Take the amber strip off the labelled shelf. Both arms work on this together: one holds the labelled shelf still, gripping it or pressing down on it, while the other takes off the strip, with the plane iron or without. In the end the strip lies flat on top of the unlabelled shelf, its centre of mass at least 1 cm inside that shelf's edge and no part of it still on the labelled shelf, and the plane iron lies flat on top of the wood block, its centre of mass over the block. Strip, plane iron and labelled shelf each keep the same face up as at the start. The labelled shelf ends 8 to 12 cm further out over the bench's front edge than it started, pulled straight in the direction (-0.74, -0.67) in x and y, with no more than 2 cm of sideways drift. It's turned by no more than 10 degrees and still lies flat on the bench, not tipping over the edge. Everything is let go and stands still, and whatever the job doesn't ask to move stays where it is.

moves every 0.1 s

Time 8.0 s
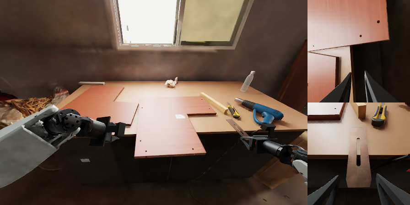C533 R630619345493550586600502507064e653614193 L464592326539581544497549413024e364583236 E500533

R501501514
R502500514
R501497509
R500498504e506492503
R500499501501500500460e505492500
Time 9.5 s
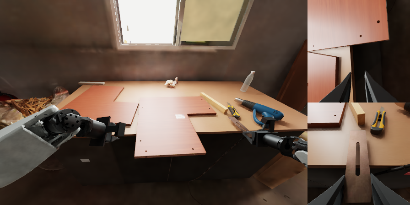C533 R631610349493551586600502507043e660606198 L464592326539581544497549413024e364583236 E500533

R498471503
R498488501
R499496500e503495500
R499498500e502496500
R499498500
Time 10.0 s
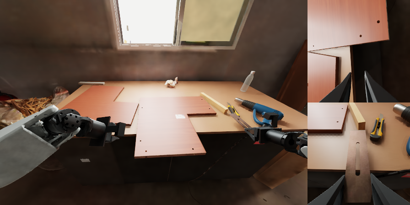C533 R631606349493551585600501508043e663600200 L464592326539581544497549413024e364583236 E500533

R500496501
R500495501
R499495501
R499497501
R500498501
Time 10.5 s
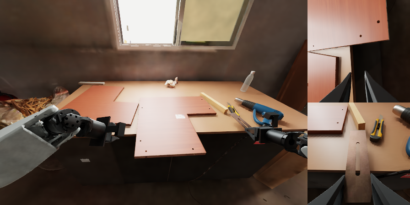C533 R631606349493551586600501507043e663600200 L464592326539581544497549413024e364583236 E500533

hold
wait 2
R500500509500498500490
R501500519
R504496536500496499490e521461534
R504493547500494499490e525446544
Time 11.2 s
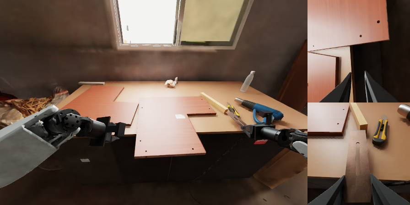C533 R630608356489551585599502511043e666595206 L464592326539581544497549413024e364583236 E500533

R503491545501493498490e521448543
R504488539501495498490e515457538
R508488533501497498490e510468530
R507488528502497499490e505479524
R506489525502497499490e502489521
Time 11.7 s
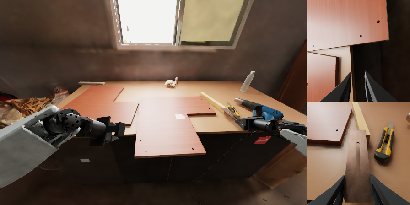C533 R630608368484552584598501518043e672582219 L464592326539581544497549413024e364583236 E500533

R506490523e499498519
R505489523502498500490
R504489539501495500490
R505490555501493500490e479535551
R503494561501492500490e475537558
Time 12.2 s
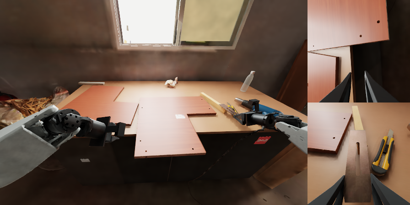C533 R632606377481551584598500522043e670584227 L464592326539581544497549413024e364583236 E500533

R501497566500491500490e472536564
R499498563500492500490e473530561
R497498559500493500490e475525558
R494501552500494500490e477521552
R493504546500496500490e479517545
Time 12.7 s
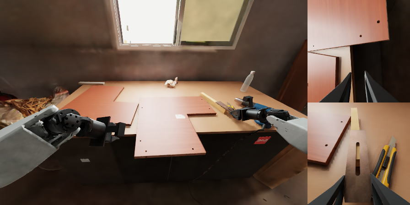C533 R634608389477551583596500527043e665591237 L464592326539581544497549413024e364583236 E500533

R492507538500497500490e482514537
R492508529e486511528
R495504517e491506516
R498501506
R499503499
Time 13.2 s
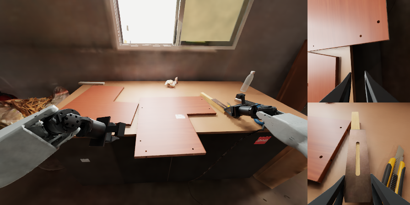C533 R631609399475550583596501529043e661595247 L464592326539581544497549413024e364583236 E500533

R500505498
R501505498
R500505498
R500504499
R500502499
hold
R500501500500500500527
R500502500500500500527
R500501500500500500524
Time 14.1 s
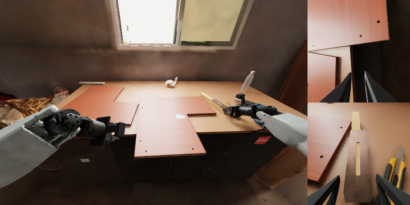C533 R631609398474550583596501529065e661595247 L464592326539581544497549413024e364583236 E500533

R500500499500500500507
R500500500
hold
hold
R503492491 L509500503499503502500
R506486482 L517500507499506504500
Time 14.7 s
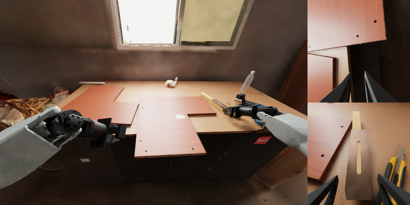C533 R631609398474550583596501529069e661595246 L464594325539582542495547412024e364583236 E500533

R507481465501499498500 L533494518501512506500e526524555
R507478453502499496500 L545491525501517508500e537527573
R500489455504497493500e527452455 L560492531501523510500e550525591
R492499459506496491500e523452461 L553492527501520509500e542516579
R489503470505496493500e516463472 L544491522501516508500e534508565
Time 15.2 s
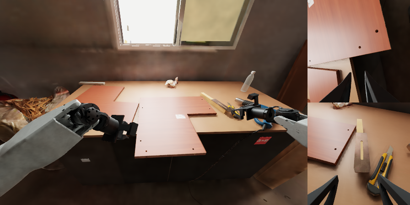C533 R632599382475545586595493532069e671579230 L474595330539585535480545413024e372591253 E500533

R488506471505496492500e514459476 L555491527501520510500e544503578
R487507472505496492500 L545491523501517509500e535497564
R490507478503496493500e509459487 L535491518502513507500e526492549
R490504480503496493500e507454491 L545491522501516508500e535489560
R490502480505497493500 L534491518501512506500e526487545
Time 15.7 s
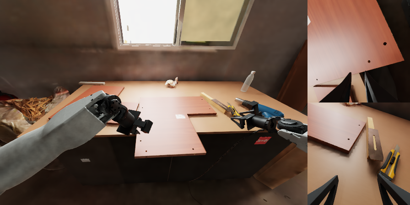C533 R626604371474542587591480537069e676561223 L488595335537589527461541418024e382590270 E500533

R490494482507497494500e504449495 L524491514502508504500e516486531
R485496476507495492500e502443496 L532491517501512506500e526486539
R484505470507495490500e499443497 L522493514501509504500
R477509458509493487500e497440496 L535492520501512504500
R480505466507494490500e496457497 L525497510500509503500e517484525
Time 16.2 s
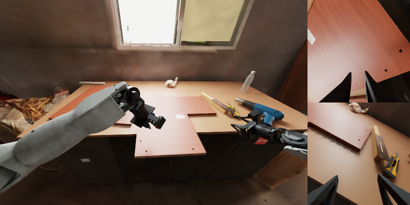C533 R618604358472534590584464540069e676540221 L500594341534592520444537426024e393586286 E500533

R475500461510492488500e495460496 L534497517500511506500e527477535
R471498454515491484500 L543492521500516508500
R464502445514489483500 L553489530501520509500
R463503446514489484500 L562493527500522509500e561469550
R464505447514489484500 L564497526499523511500e564461548
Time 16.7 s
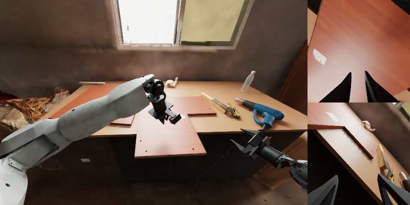C533 R603604335465518592563432538069e674525219 L518595350525596511423527443024e411577302 E500533

R463507452514490484500 L566495529499524512500e570457545
R461508456514490483500 L568489533500525512500e577456542
R458510463514490484489 L570491531500526512500e582456537
R455512467514491485489e509543495 L570496530499527513500e586457532
R447515475513492487493e510568491 L562501525499525512500e578461524
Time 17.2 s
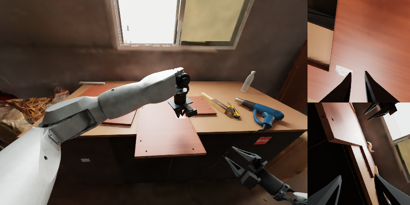C533 R585608317453509588533410527058e675530220 L538594360515599505407516466024e433565315 E500533

R439512483514492487500 L555503522499522511500e571464518
R431511494516491486500e501607489 L547506518499516508500e559469512
R424517497517490484500e491628485 L539506515500511505500e548474508
R425516502516491485500e484628487 L529509511501506503500
R432510507517492486500e480619490 L515504504
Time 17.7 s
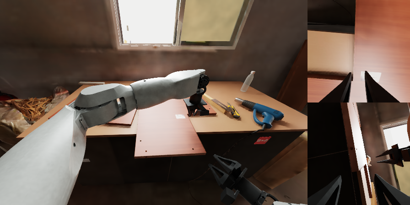C533 R563614311443505582514402517058e676561216 L558599366504600501401504489024e458553320 E500533

R433513510516493485500e473618493 L510511503500502501500e512489501
R440510511515495487500e472606496 L504509504e506486501
R443506518514496489500e467602501 L507509505500502501500
R445505523511498492500e464597506 L515509504500504500500
R450502530508499495500e462589512 L516516503500504501500
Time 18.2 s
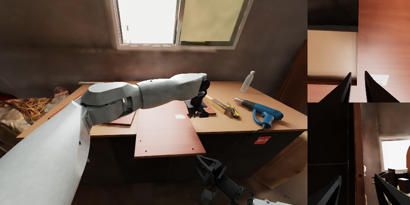C533 R549617314438503578502400506058e671585215 L560604369502600501400502492024e462552320 E500533

R454500534506500497500e460581517 L514518501499503502500
R460497536505500499500e462570520 L507513500
R465495535504500500500e465558521 L504504500
R476494525e475538516
R487494514e486519510
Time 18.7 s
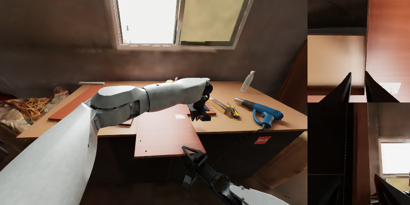C533 R536618326439501579500400501058e659609221 L564610368500600499400500495024e467554320 E500533

R495496504
hold
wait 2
R500498500 L496501500
R500497500 L491502500
R500497500 L488502501
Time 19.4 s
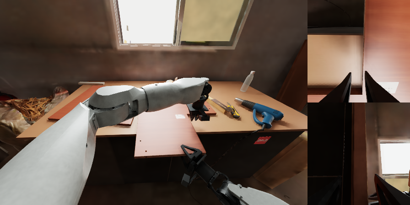C533 R535617327439500579500400500058e658610221 L562610369500600500400500495024e466554320 E500533

R500497500 L488503500
R500497500 L493502500
L497501499
hold
hold
